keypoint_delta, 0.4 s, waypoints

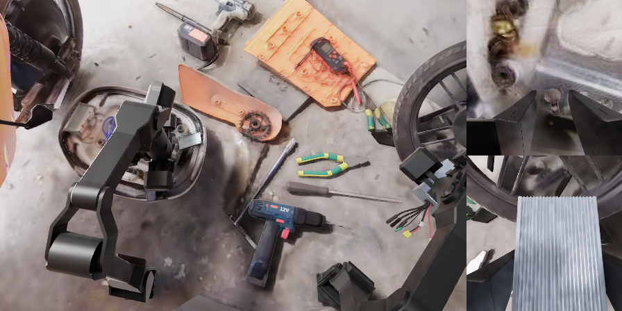R 441 670 174, 41 84 36, 66 0 -75, 60. L -171 767 265, 0 100 0, -1 0 100, 28. Camera 853, -1 94 34, 100 1 0

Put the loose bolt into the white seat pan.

R501499500526501469472501530 L500487499499501495499501504
